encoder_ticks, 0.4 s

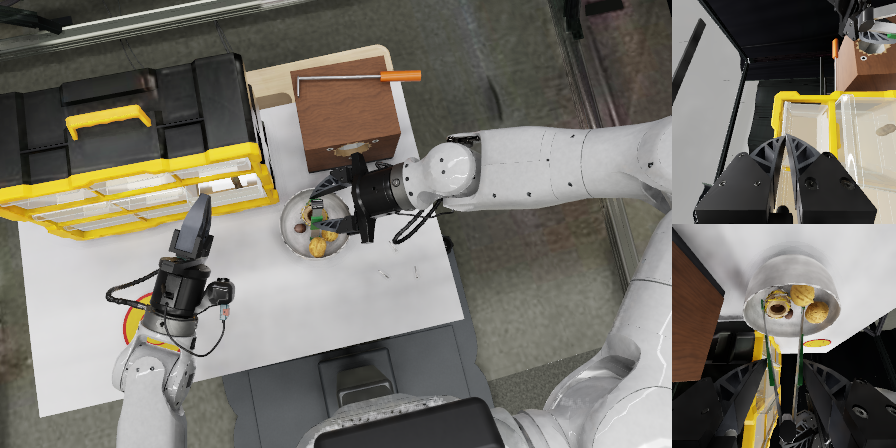R joints 4 -50 -50 -102 -110 12 -13, 362 17 135, 9 81 -57, -99 11 0, 44. L joints 129 -65 -96 -119 71 -21 24, 373 178 274, 85 -47 22, 19 -11 -98, 9. Camera 155 31 1025, 19 -4 -98, -21 -98 0
2091,1482,1483,888,793,2190,1898,44,3515,1309,954,690,2850,1804,2318,9

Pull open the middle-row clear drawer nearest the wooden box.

2089,1480,1482,887,795,2189,1899,31,3556,1323,976,768,2897,1807,2375,26
